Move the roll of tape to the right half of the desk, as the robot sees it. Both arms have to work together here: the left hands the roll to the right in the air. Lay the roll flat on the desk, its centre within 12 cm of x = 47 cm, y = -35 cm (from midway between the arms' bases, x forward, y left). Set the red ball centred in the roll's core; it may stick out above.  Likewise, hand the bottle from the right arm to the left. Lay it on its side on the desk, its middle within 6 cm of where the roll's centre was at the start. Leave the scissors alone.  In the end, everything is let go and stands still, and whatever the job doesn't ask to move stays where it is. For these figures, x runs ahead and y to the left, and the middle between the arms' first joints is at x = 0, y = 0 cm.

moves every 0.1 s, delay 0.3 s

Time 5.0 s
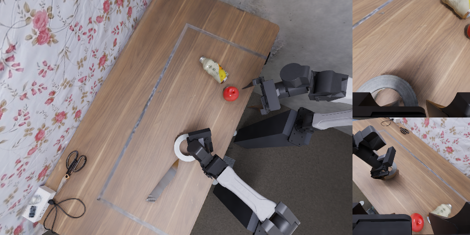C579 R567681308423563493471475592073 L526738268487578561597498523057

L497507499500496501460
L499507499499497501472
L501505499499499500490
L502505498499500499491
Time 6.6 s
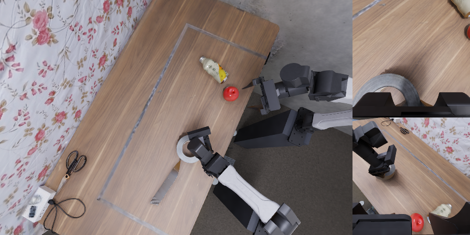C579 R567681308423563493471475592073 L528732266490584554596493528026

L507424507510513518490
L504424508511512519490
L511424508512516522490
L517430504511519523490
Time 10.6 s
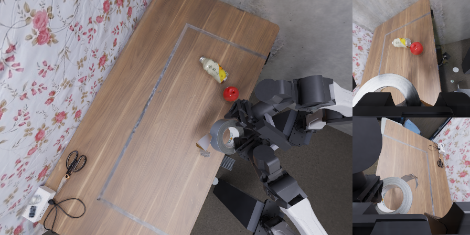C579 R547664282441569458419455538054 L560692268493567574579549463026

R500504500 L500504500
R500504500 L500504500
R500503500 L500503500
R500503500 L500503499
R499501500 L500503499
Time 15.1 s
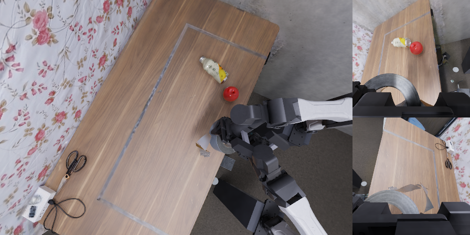C579 R536682273444571458418456536031 L560693269493567574579549463026

R501495500 L501500498
R501495500 L501500498
R501496499 L501500498
R501496499 L501500498
R500496499 L501501498
R500497499 L501501498
L501502498
L501502498
L501502498
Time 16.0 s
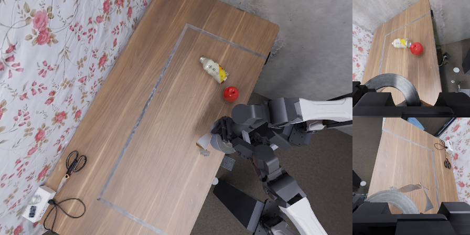C579 R536682273443571458418456536031 L560693269493567574579549463026

R500498499 L501502498
L501502498
L501502498
L501502498
L501502498
L501502498499499499526
L501502498499499499526
R499499499500499501488 L500503499499500500520
R498498496502496503489 L500505500
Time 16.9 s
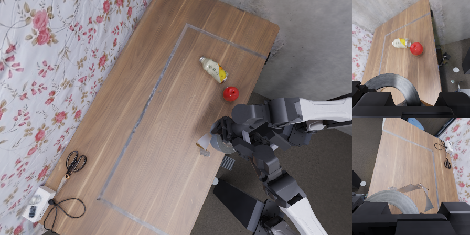C579 R537682273443571458418458539029 L560692268493567574579549463041

R498498496503495503489 L500506500
R498498496503495503490 L500506500
R498498496503495503490 L506495497
R498498497503496503490 L511484494
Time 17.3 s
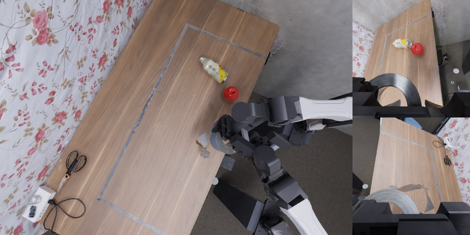C579 R537682274443571458419460542029 L560692268493567574580549464052

R499498498502497502490 L515480489
R499499498 L518481486
R499499498 L517489477
R500499498 L511494472497500498500
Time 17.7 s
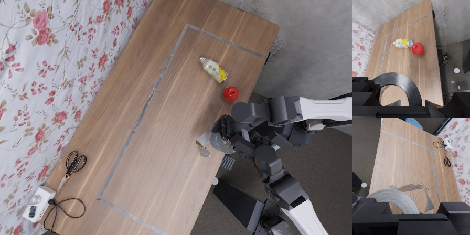C579 R536682274443571458419457539029 L561687268491566575579551465052

R501500500 L501500464496499497500
R502500503499501500490 L493506457495500497500
R502500504 L490513457495501497500
R508504518497507500490 L486522468496505494508
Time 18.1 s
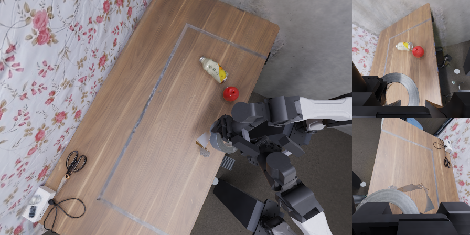C579 R536682274443570458418456538029 L563681263490564576578552466052

R513508531496512500490 L484529480497509491507
R517513542495517499490 L478531488498511490505
R509512537495515499490 L489531496497511490500
R505513537495516499490 L489530507499513489511
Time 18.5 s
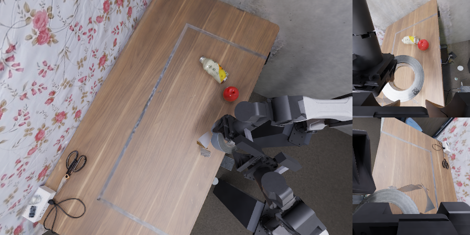C579 R540680277440569459420455541029 L552679250485562577580554472060

R504515537494517500490 L485525515502513489511
R509518541494519499490 L477522520505513488507
R508517536494516498490 L480516516505510491500
R508514538494517499490 L491510513505509493500
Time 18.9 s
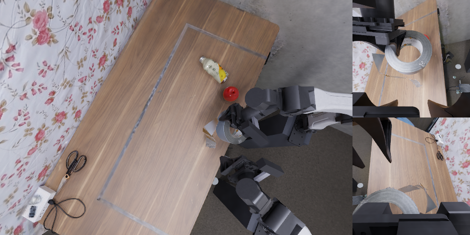C579 R545681287434567465427456552029 L544686251495563577582547467073

R508514540494518500490 L499504511505509495500
R512517545493520499490 L498502511505507496500
R509516535494516499490 L499505509503506496500
R509516536494516499490 L501508505501505496500
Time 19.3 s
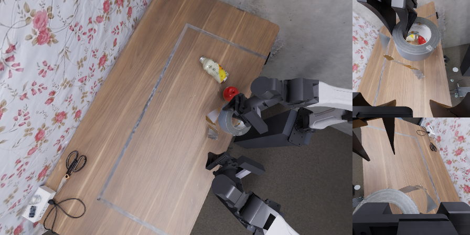C579 R549682298429565472436457564029 L539688254501561579583544465072

R510517537493516499490 L501508504501504497500
R513519543492519499490 L502506504501504497500
R510517535493516499490 L502507503501503497500
R510517535493516499490 L502507503501503497500
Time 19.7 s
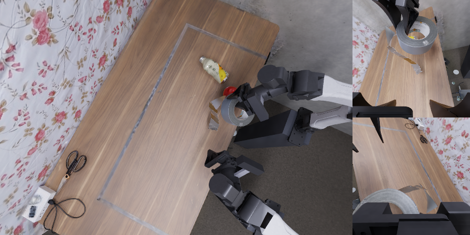C579 R553683309425563480446459573029 L538688255503560580582544464072

R511517535493516499490 L501507502500503497500
R514518541492518500490 L501506502500502498500
R512518535493515499490 L501504501
R511518536493516499490 L502500500
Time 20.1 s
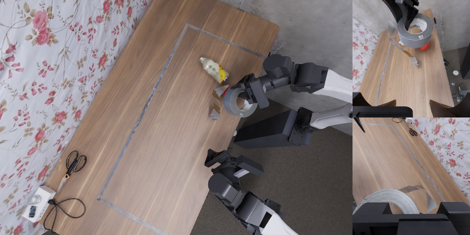C579 R558684319423562488457462582029 L538689255506559581582543463072

R511518535492516500490 L502500499
R514520541491518500490
R513519533492515499490
R513518535492515500490
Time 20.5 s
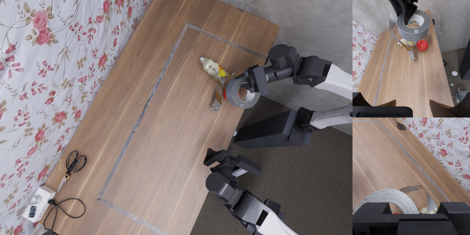C579 R562686330421561497469464588029 L538690256507559581582542462072

R513519535492516500490
R515521540491518500490
R512521533492515499490
R512522534491515500490
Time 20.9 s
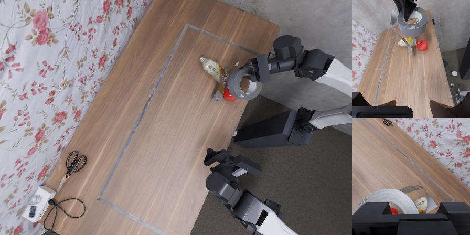C579 R566686338420560504480467592029 L538690256507559581582542462072

R512525536490516499490
R515528543489519499490
R512529537490516498490
R510531539490516498490
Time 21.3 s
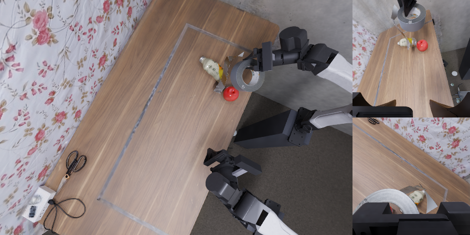C579 R571686348420559513492469595029 L538690256507559581582542462072

R510532540489517499490
R513531547489519499490
R511527541491517499490
R511523543491517500490
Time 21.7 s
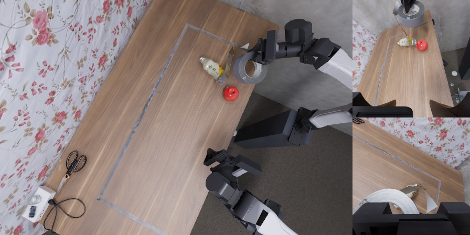C579 R576688357422559520505473596029 L538690256507559581582542462072

R510520545492518501490
R512518552492520501490
R511517545493517501490
R513518546493518500490
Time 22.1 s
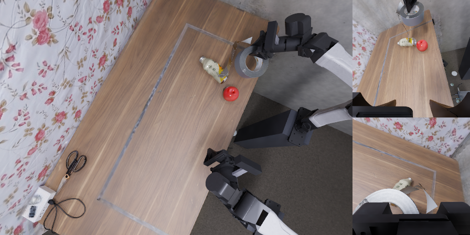C579 R581692368426561528519480596029 L538690256507559581582542462072

R514520546492519501490
R516522552491521501490
R515522543492518500490
R517523544492519500490
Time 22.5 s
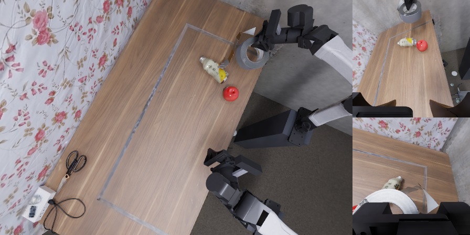C579 R584692377428560534530482594029 L539690255507559581582542462072

R517523545492520500490
R519523551491522501490
R517523542492519500490
R520526543491520500490
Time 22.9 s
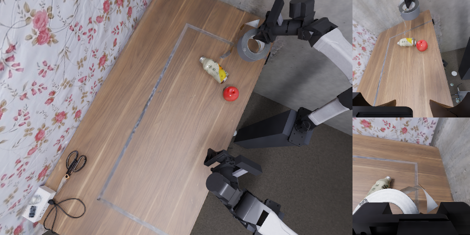C579 R588694388432561541542486590029 L539690255507559581582542462072

R521527543490520500490
R522528549489522500490
R521529538489519499490
R524533536487521499490
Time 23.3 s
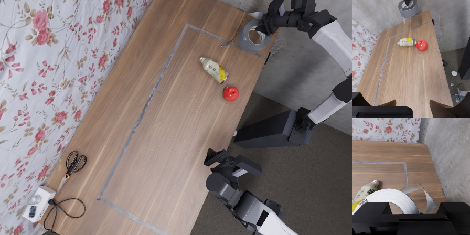C579 R592694399438561549554488583029 L539690255507559581582542462072

R525536536486522499490
R524536538486522500490
R518546531484524498490
R513555520482524497490
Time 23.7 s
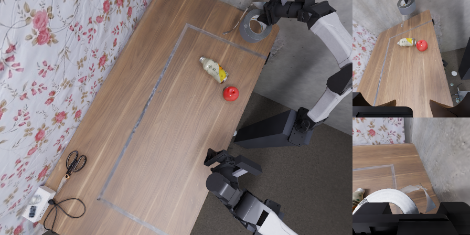C579 R596694410444561556565491575029 L539690255507559581582542462072

R500560500482520495490
R492561484482515495490
R482559472484510494490
R484554473486508495490
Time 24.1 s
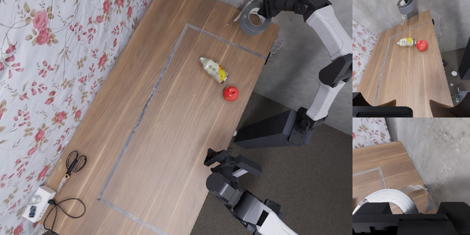C579 R599699419454565561577495564029 L539690255507559581582542462072

R486552473487507495490
R489545477490509496490
R489543477491509496490
R495536484494509496490
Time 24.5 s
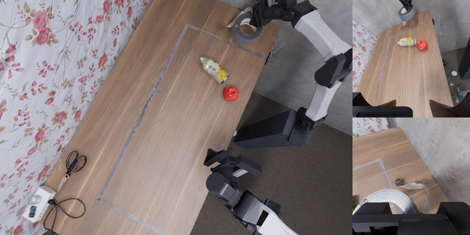C579 R590711408458574553577498564029 L539690255507559581582542462072

R492535484496508498490
R489538484498508500490
R492534487499508500490
R494532489500508500490
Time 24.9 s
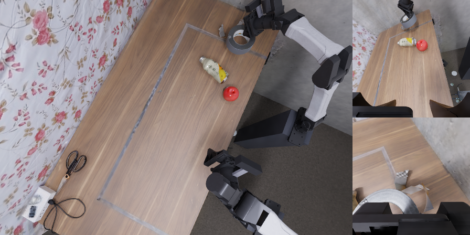C579 R586719402462578549578499563029 L539690255507559581582542462072

R494526493501508501490
R497527493500508501490
R500527493499508500490
R501521495500508500490
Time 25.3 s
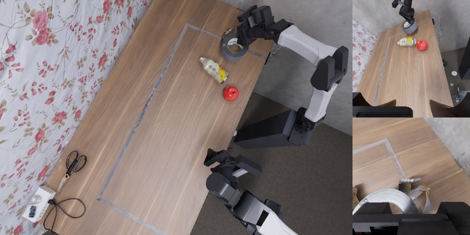C579 R581728397462578549578499563029 L539690255507559581582542462072

R502519498500507500490
R502518500500507501490
R503519500500507501490
R504521499500507500490
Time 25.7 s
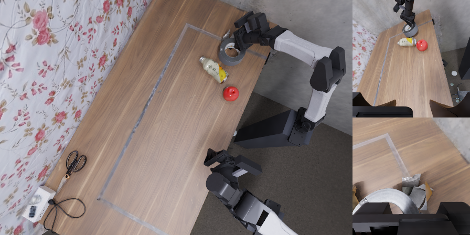C579 R580733395463579549579499562029 L539690255507559581582542462072

R505523498499507499490
R504523497499506499490
R504521498499506500490
R505520498498506499490
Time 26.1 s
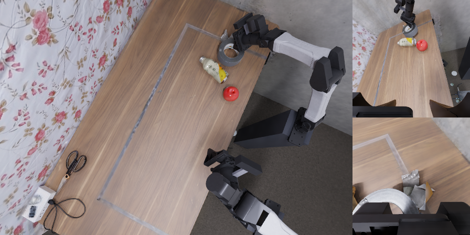C579 R579735395462578550579499561029 L539690255507559581582542462072

R506519498498507499490
R506518499498507499490
R506518499498506499490
R506518498498506499490
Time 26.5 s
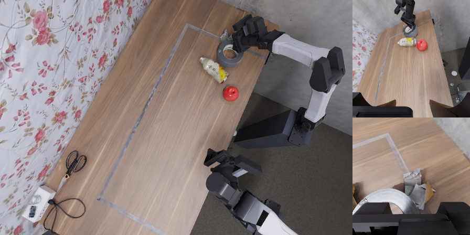C579 R579735395462577551579499562029 L539690255507559581582542462072

R506517498497505499490
R505514498497504499490
R504511498498502498490
R503510499
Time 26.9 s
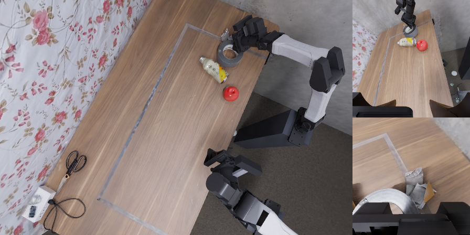C579 R580737395463577552581499558029 L539690255507559581582542462072

R502509499
R501508499
R501507499
R501506499
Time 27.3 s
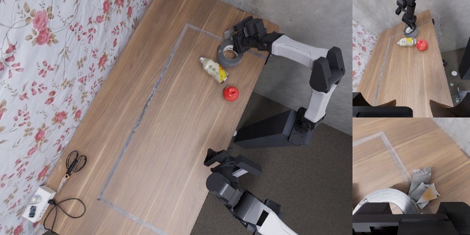C579 R580738394465578552582499557029 L539690255507559581582542462072

R501504499
R501503499
R501502499
R501502499
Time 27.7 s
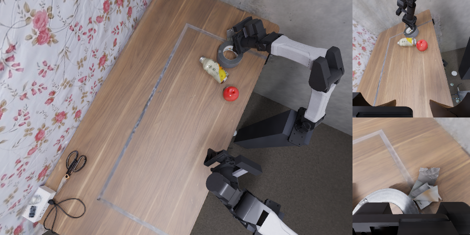C579 R580739394465578552582499557029 L539690255507559581582542462072

R501502499
R501502499
R501502499
R501502499
R501502499
R501502499
R501502499
R501502499499500500522
R500502499499500500522
R501502499499500500518
R501502498
